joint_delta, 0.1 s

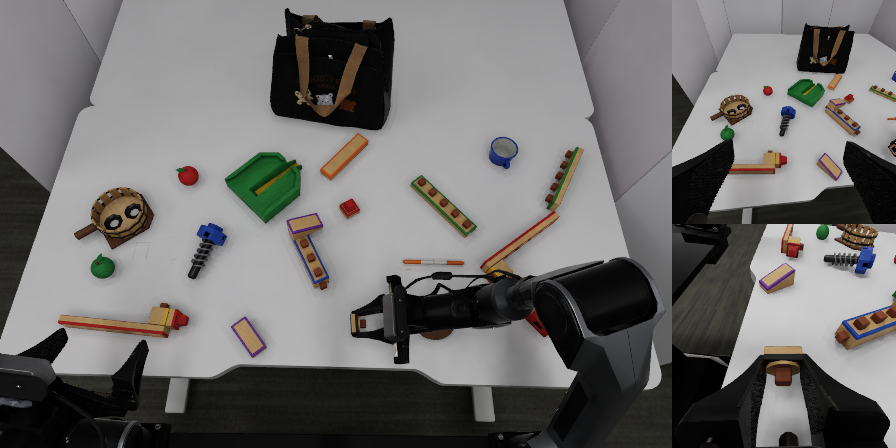R joints 16 112 -29 -78 -55 6, 200 -47 51, -2 85 -52, 99 7 7, 31. L joints -4 -1 -31 -4 62 1, 108 286 268, 87 -10 -49, -11 -99 3, 101. Camera -3 -9 848, 44 1 -90, 3 -100 0

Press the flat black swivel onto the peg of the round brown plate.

R519431533520587435494
